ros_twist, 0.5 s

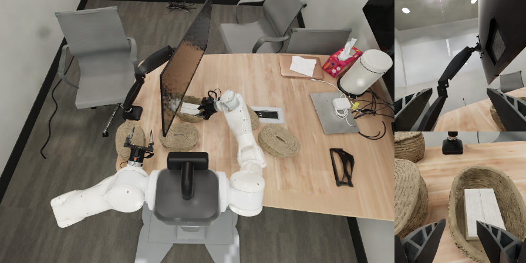R 530 -28 113, 15 69 -71, 98 -20 2, 43. L 348 257 206, 92 -18 36, -8 -96 -26, 79. Camera -160 -29 1204, 46 0 -89, 3 -100 1

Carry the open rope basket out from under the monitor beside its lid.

right_twist: {linear: {x: -0.006, y: 0.058, z: -0.004}, angular: {x: 0.02, y: 0.02, z: 0.13}}
right_gripper: {position: 0.042}
left_twist: {linear: {x: 0.000, y: 0.000, z: 0.000}, angular: {x: 0.00, y: 0.00, z: 0.00}}
left_gripper: {position: 0.079}
